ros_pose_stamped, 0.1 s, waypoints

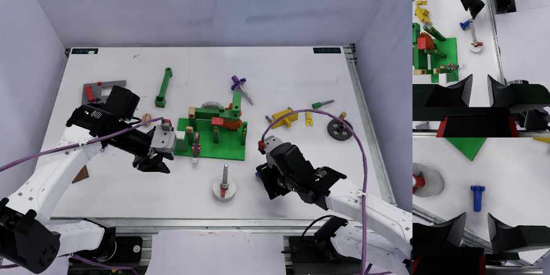R 184 -175 63, 50 27 -82, 50 -86 2, 50. L 180 117 210, -14 -78 -60, -99 17 1, 34. Camera -155 3 955, 48 2 -88, 0 -100 -2
right_pose: {position: {x: 0.1840, y: -0.1749, z: 0.0626}, orientation: {x: -0.921, y: -0.251, z: -0.289, w: 0.068}}
right_gripper: {position: 0.0504}
left_pose: {position: {x: 0.1799, y: 0.1167, z: 0.2104}, orientation: {x: 0.579, y: -0.683, z: 0.285, w: 0.342}}
left_gripper: {position: 0.0343}

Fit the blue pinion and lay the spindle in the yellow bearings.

right_pose: {position: {x: 0.1957, y: -0.1690, z: 0.0634}, orientation: {x: -0.917, y: -0.238, z: -0.311, w: 0.082}}
right_gripper: {position: 0.0509}
left_pose: {position: {x: 0.1797, y: 0.1177, z: 0.2100}, orientation: {x: 0.583, y: -0.683, z: 0.281, w: 0.340}}
